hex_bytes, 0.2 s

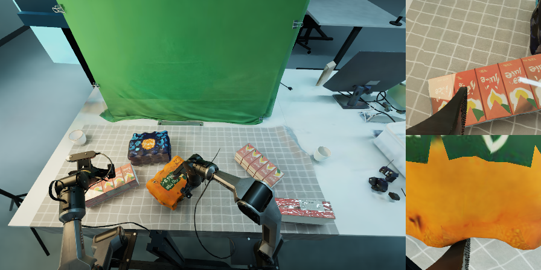R -15 819 335, 1 100 -2, 60 1 80, 92. L -407 679 338, -21 79 58, 96 7 27, 99. Camera 890, 2 78 62, 100 -3 0

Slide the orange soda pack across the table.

7927E77E88007F78051397B48FC81C7637B78CC11F
